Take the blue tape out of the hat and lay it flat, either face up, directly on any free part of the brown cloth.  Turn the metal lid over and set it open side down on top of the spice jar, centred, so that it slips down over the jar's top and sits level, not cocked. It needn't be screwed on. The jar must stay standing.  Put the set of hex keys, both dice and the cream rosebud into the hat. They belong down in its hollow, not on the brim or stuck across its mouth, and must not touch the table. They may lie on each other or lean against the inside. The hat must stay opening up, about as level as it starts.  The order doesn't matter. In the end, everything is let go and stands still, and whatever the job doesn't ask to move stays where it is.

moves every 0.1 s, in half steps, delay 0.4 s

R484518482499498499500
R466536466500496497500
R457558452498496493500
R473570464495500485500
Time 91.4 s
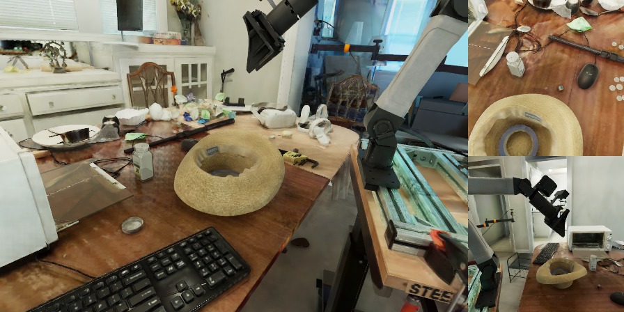C524 R510517421432570522531501595074

R479588467494504480500
R476594464495504482500
R468602452496500480500
R483594465496502480500
R484592467496504480500
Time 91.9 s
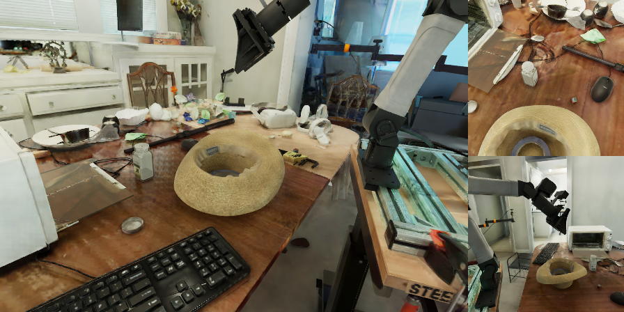C524 R502517414428566519526502596074

R479592464498504482500
R471600454498500479500
R486590465499502480500
R482582467499502483495
R473576464498502487495
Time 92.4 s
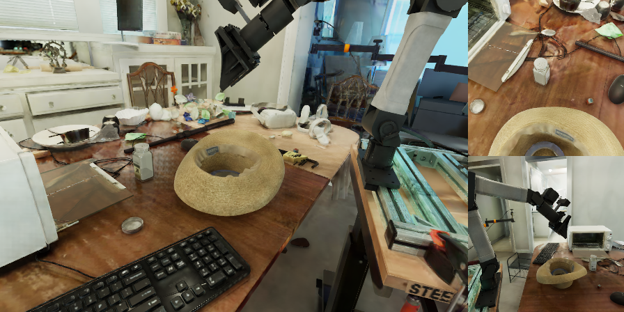C524 R494527406429568516524502597074

R466588455498500485500
R476572464499500486500
R470560464501502490500
R460554463501502493500
R453564454500500492500
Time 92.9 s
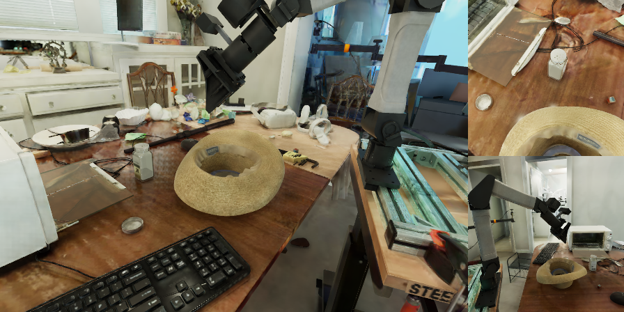C524 R487539397433573513521502598068

R470562464498500490500
R472564466500500489493
R464562462500500492493
R456570451500498492500
R473564461501500490500
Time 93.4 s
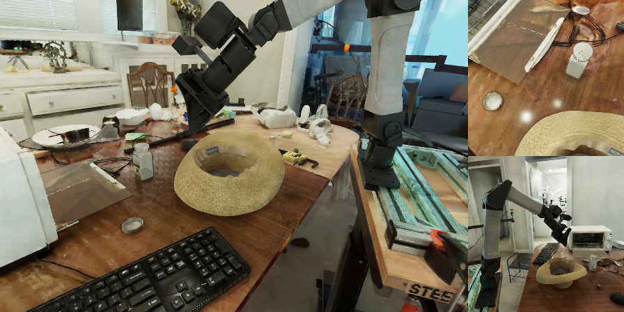C524 R479548389435575511519501598069

R473568461501500490500
R467566459501500490500
R458572451501498490500
R476566461502500489500
R479572464502500489500
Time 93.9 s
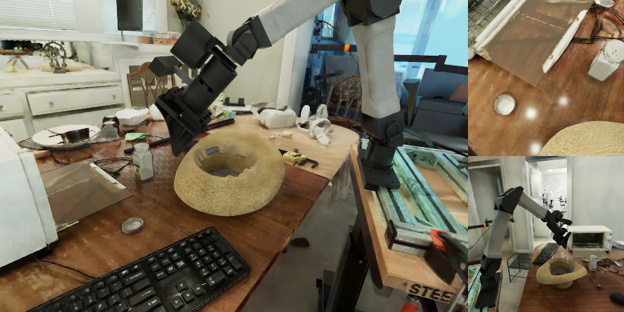C524 R471558380438578509515501599063

R475574466502500489500
R473578464501500487500
R485576470502500486500
R492574479502502486500
R494566486502502489500
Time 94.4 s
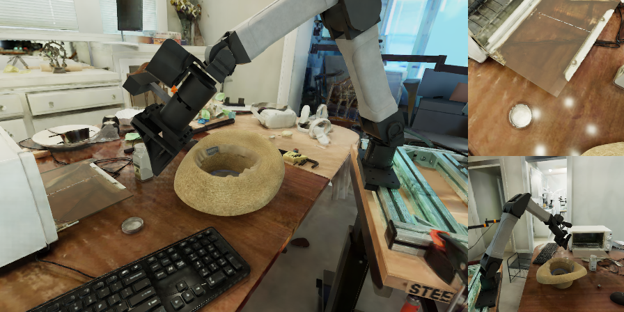C524 R463564372438578507513501599063

R495562490504502490500
R501560493504502490500
R504558493504502490500
R507558495502502489500
R507556495502502489500
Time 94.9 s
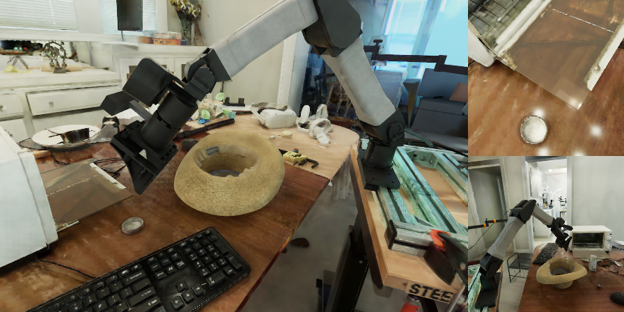C524 R455572366440579506511502599063

R507556495502502489500
R508556494502502489500
R511552497504502490500
R515548498504502490500
R517546499504502490500
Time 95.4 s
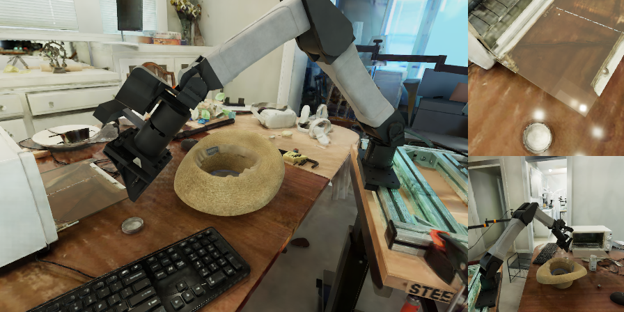C524 R453576364440580506511501599063

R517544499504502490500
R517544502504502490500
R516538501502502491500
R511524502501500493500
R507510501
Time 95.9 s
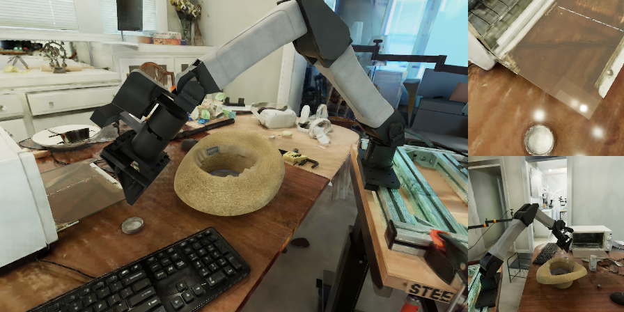C524 R452577364440580506511501599063

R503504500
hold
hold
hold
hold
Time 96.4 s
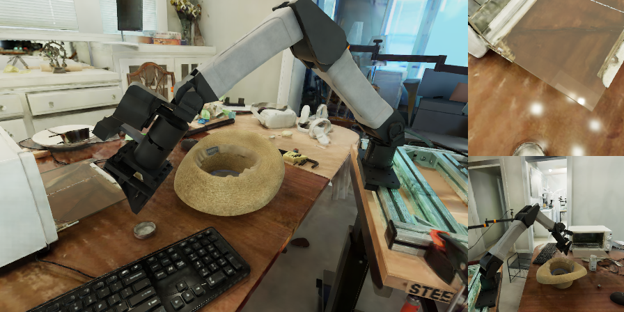C524 R454582364443582507512500599063

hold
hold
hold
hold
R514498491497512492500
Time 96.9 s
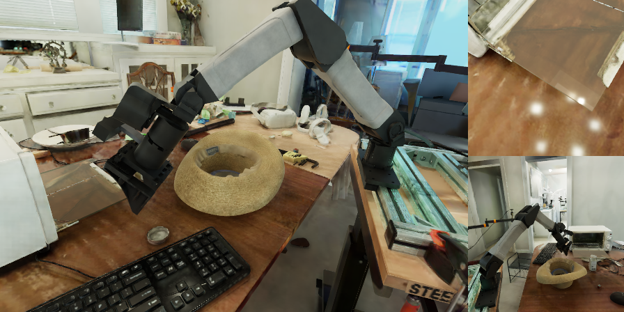C524 R454582364443582507512499599063

R528496482496524483500
R530490473494534480500
R524484468491540483500
R521472471488544486500
R523466475490544488500
R511478483491536495500
R496494483492526500500
R497510489494518500500
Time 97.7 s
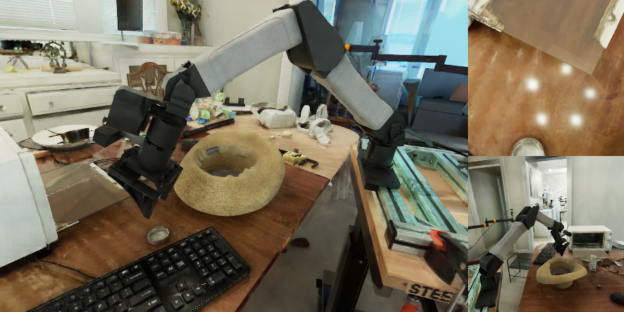C524 R462582361459590512523497597063

R501518493497514497500
R501516493497510497500
R498506493497506500500
R495498493
R497494494
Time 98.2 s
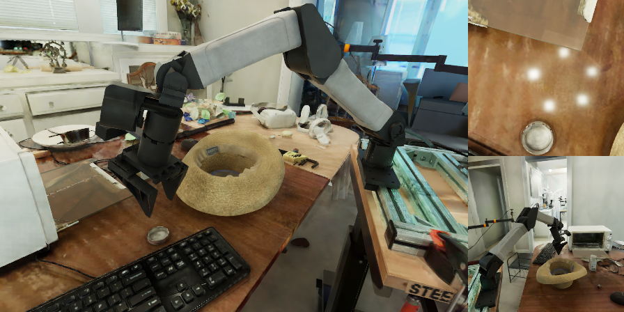C524 R465579357468594515542500591063

R497494494
R497496494
R497494494
R497496494
R497496497
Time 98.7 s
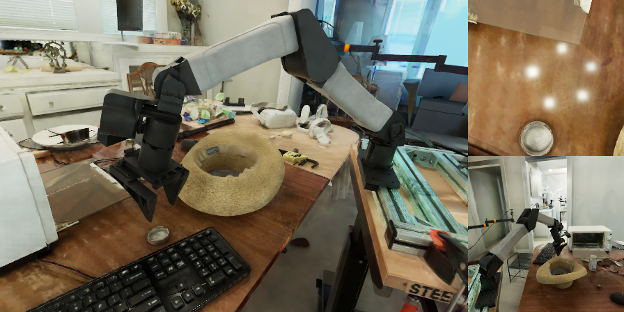C524 R466582357471594516546499589063

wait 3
R494516497
R491532495
R490546493
R494552495
R496546496
R496528496
R493520496
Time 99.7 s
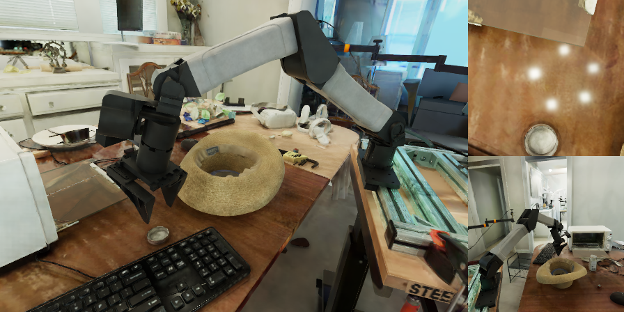C524 R464583356469594515546500589063

R490516496
R491520495
R496526496
R496526496
R496526496
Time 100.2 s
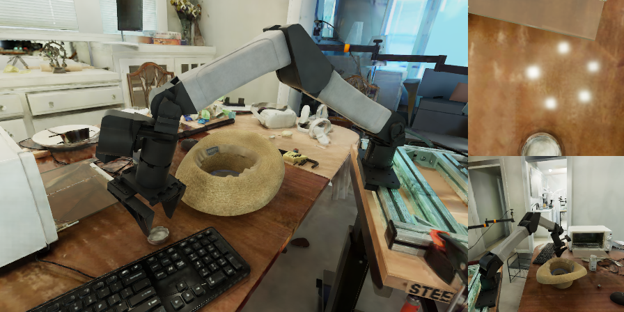C524 R464590356470594516546500589063

R496518496
R497512497
R497508497
R497506497
R497506497
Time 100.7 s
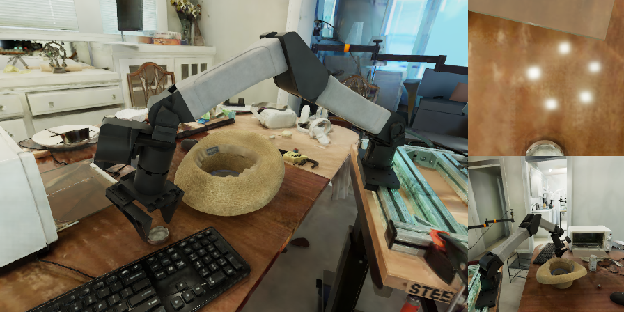C524 R463593355471594516546500589063

R497506497
R499506499
R500506500
hold
hold
hold
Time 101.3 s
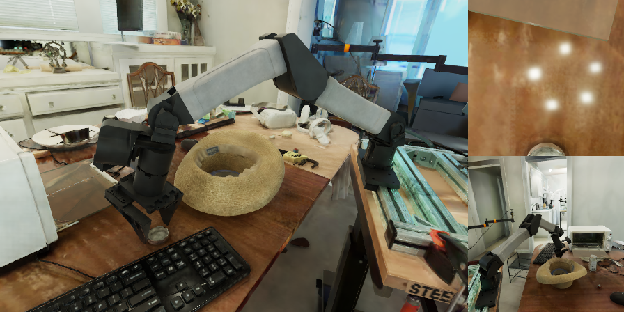C524 R463594355470594516546500589063

hold
R501500501501500499460
R501500501501500499460
R501500501500500500460
R504502501501500499460
R506502503501500499460
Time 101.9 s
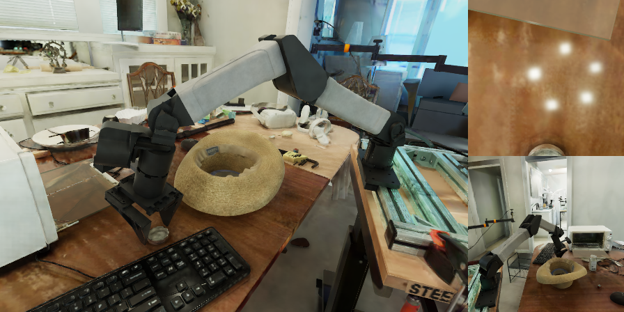C524 R462594355470594516546500589063

R506502503501500499460
R510460507
R512418511503500497490
R518384522504498496490
R504350525502498504490
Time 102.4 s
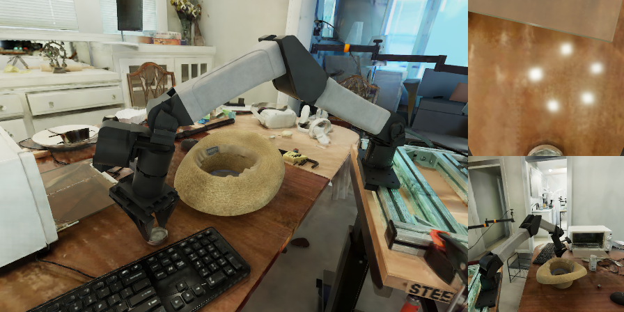C524 R462594355469594515546501589040

R478358515499498516490
R481352526499496518490
R503358549503494511490
R536364579510494501490
R555372597513492498490
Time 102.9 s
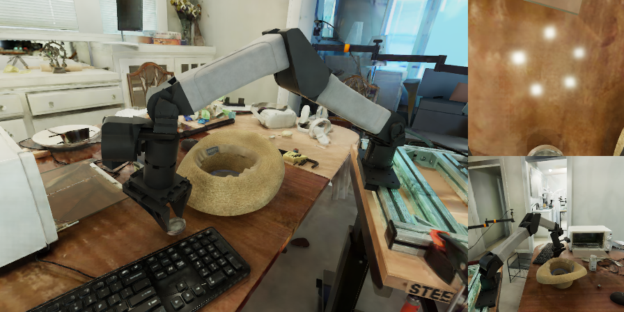C524 R471588358482596519545491589040

R558396597513492498490
R556416590511490500490
R556430581510490501490
R539446561509492502490
R536446561507492507490
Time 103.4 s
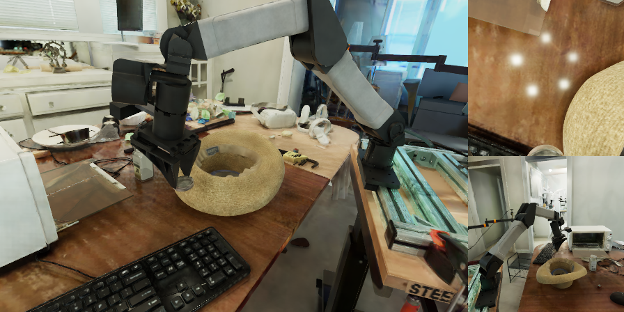C524 R476567367481596520542490590040

R541448568507492507490
R553444578506492505490
R535448565506494508490
R538450562505492510490
R547458565503492508490
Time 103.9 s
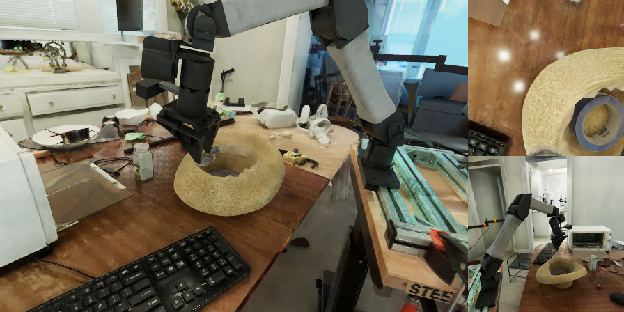C524 R484560377483596523538485591040

R561458575503492506490
R542460561502492507490
R543464556500490508490
R548470557500488508490
R564472567499490507490
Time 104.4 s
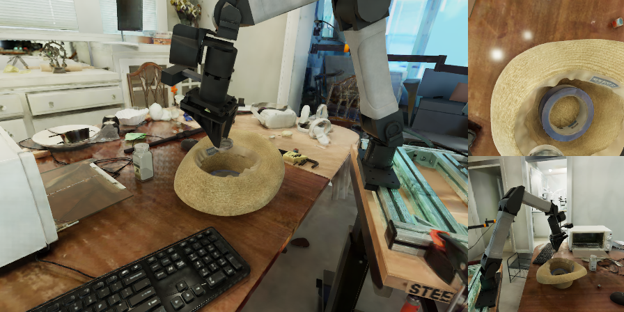C524 R495554390481595524536484592040

R548472555499492507490
R546476553499490507490
R549482556499488507490
R561484567497488506490
R547482552499488507490
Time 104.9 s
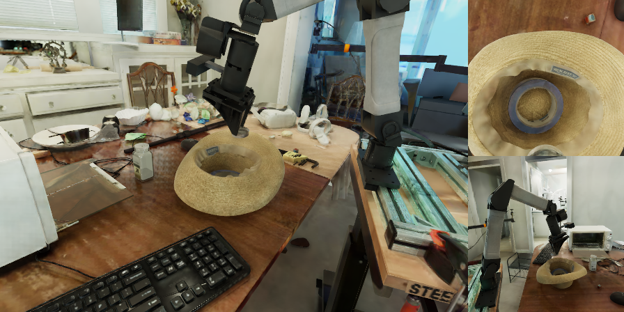C524 R504551402479595524534485593040

R546486550499486507490
R549492553499486507490
R559494565497486506490
R546492550499488507490
R543494548499486507490
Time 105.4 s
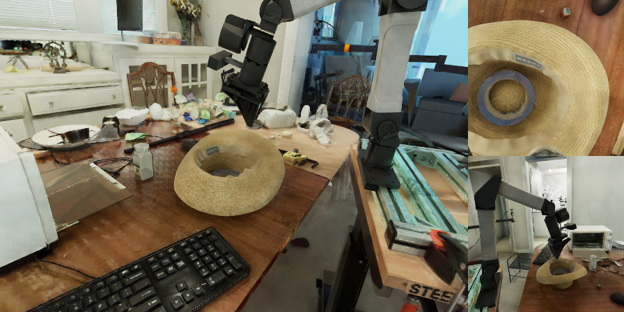C524 R513549414476595522532487594040

R545500552499484507490
R555504564500486506490
R543500548500486506490
R540502545500484506490
R540506551500484506490
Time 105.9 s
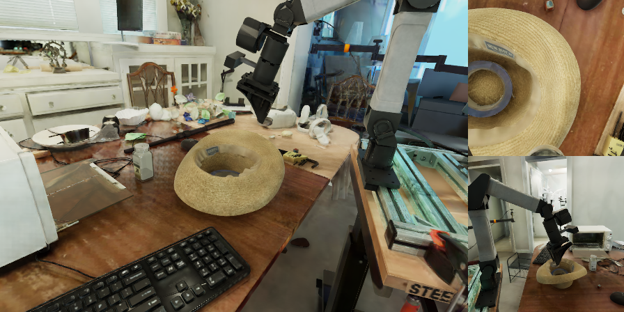C524 R522550425473594519529489595040

R549512564500486506490
R539508547500486506490
R537512545500484506490
R539520549499484504490
R546528562500484503490
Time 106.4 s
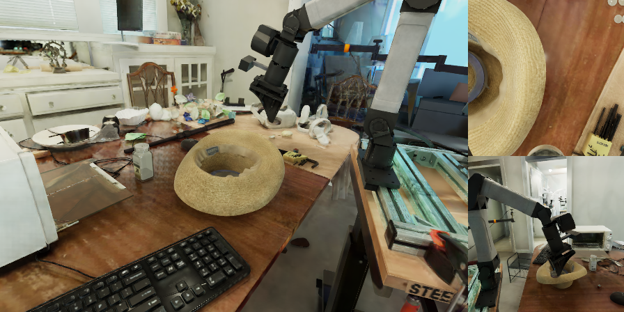C524 R531553438472595516527492596040

R537528545500486500490
R536530541499484499490
R537534548497484500490
R542538563497486500490
R529524551500488503490
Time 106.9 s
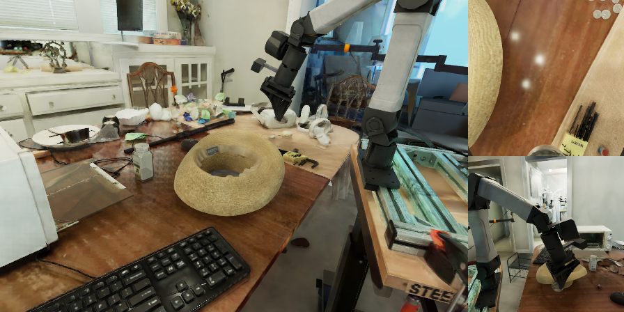C524 R538556451469594515524493597040

R521516557503486506490
R517512570506486508490
R523520584506486505490
R520514564506488505490
R517514564506486505490
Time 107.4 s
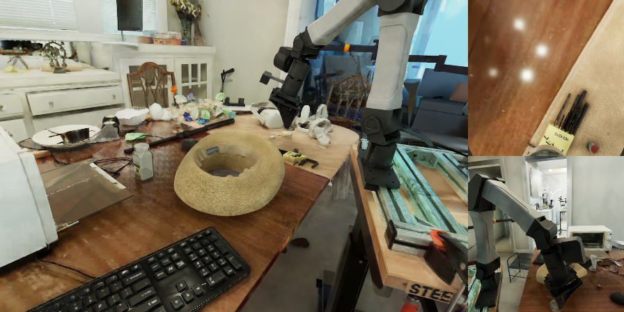C524 R547564459471595508519498598040

R519518571506486505490
R525526582506488505490
R521518563507490504490
R518520563507490504490
R517524570507488504490
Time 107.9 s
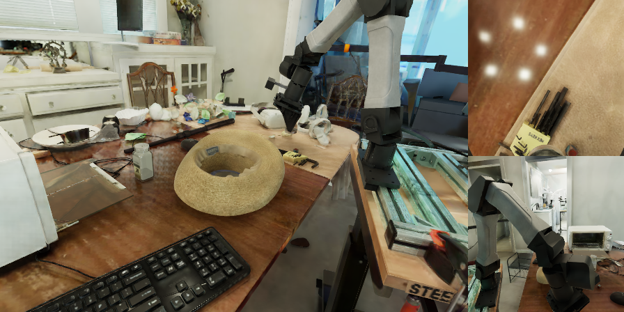C524 R552571470469595505515500599040

R525536580504490504490
R521526560506492503490
R518526552506492503490
R512524549507492504490
R512528552507492504490
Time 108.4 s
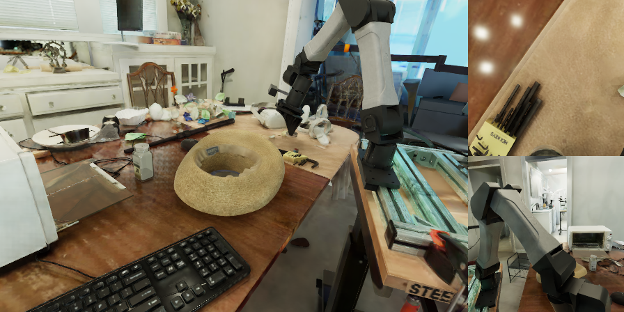C524 R556579482468595503511501599040

R516524545506494503490
R510512536506494503490
R506508532507496504490
R504508528507496504490
R505510524506498503490
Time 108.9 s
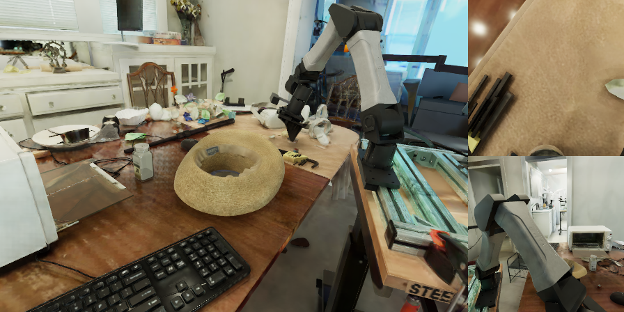C524 R560587489468595501508502600040

R505510521
R505508524506498503490
R504508525506498503490
R505508527506498503490
R505502524506500503490
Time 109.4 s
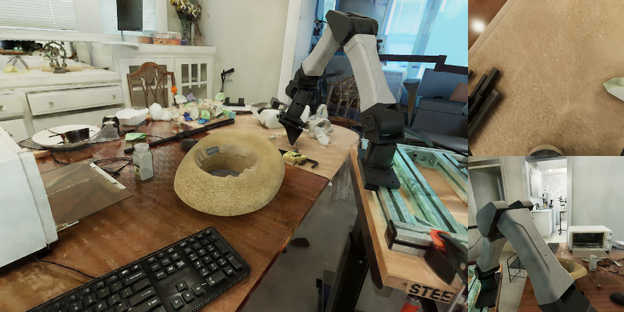C524 R561592491468595500506502600040

R505498521506500503490
R506498517506500503490
R506498517506500503490
R508498515
R506498508
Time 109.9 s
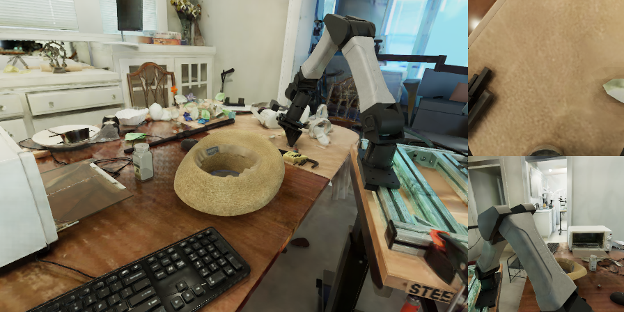C524 R561594492468595500505502600040

R502498507
R499498504
R499498504
hold
hold
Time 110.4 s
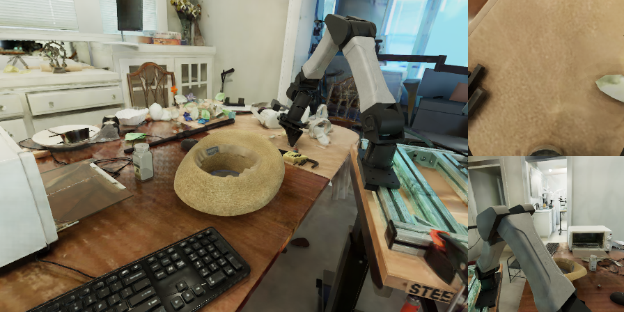C524 R562594494467594502506500600040

hold
hold
hold
R500500500500500500523
R500500500500500500523
R500500500500500500522
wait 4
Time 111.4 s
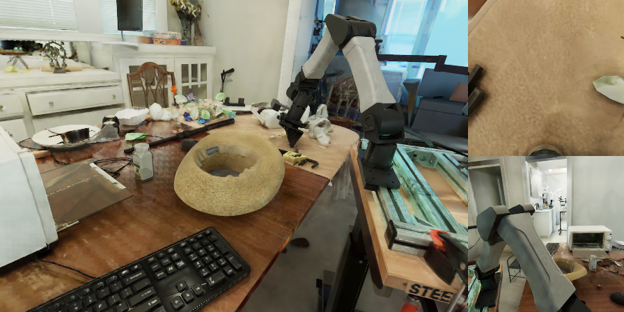C524 R561594494467594502505500600061

hold
R499484501498502493500
R496466502497502489500
R493466505493506475500
R492476506494512462500
R493484505497516456500
R505492494497522451500
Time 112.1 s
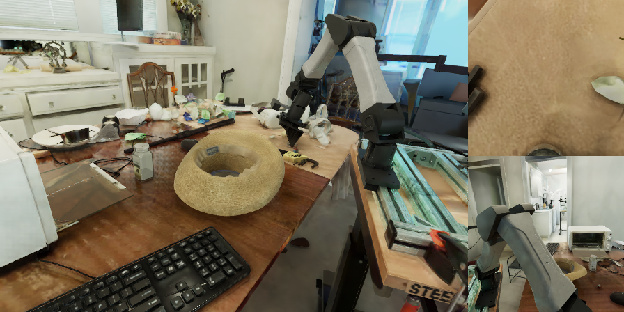C524 R561593495467594502505500600062

R519486491498528449500
R522478496501530449500
R520462502499528448500
R514454508498528449500
R512472508498524452500
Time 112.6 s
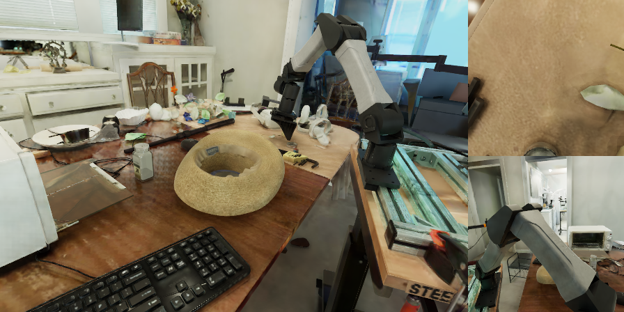C524 R558588496483599499509503600062

R512494505498522458500
R513506498499516469500
R511506494502512480500
R507496495504506487500
R504492496504504490500
